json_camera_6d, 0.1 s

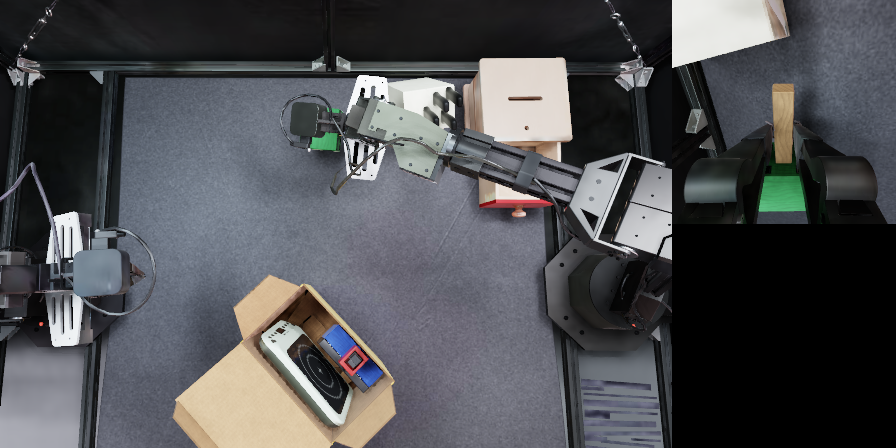R 48 -156 786, -2 -14 99, -10 99 13, 15. L -270 70 625, 44 9 89, -10 -98 15, 0. Camera 857, 0 -14 -99
{"right": {"position": [0.048, -0.156, 0.786], "rotation": [0.995, 0.097, 0.029, -0.100, 0.986, 0.135], "gripper": 0.015}, "left": {"position": [-0.270, 0.070, 0.625], "rotation": [-0.891, 0.154, 0.427, -0.098, -0.984, 0.152], "gripper": 0.000}}

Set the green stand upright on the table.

{"right": {"position": [0.055, -0.134, 0.761], "rotation": [0.997, -0.077, -0.014, 0.078, 0.968, 0.239], "gripper": 0.000}, "left": {"position": [-0.270, 0.070, 0.625], "rotation": [-0.891, 0.152, 0.427, -0.095, -0.984, 0.152], "gripper": 0.000}}
